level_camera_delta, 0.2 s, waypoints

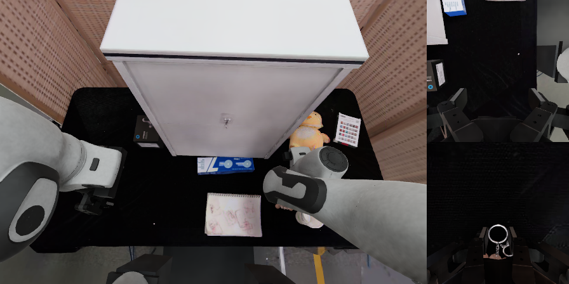R 295 774 137, 0 100 1, 100 0 6, 28. L -248 495 80, 1 100 -4, -8 -4 -100, 85. Camera 797, 1 93 37, 100 -1 0

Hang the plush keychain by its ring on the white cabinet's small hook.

R499473494504501500473
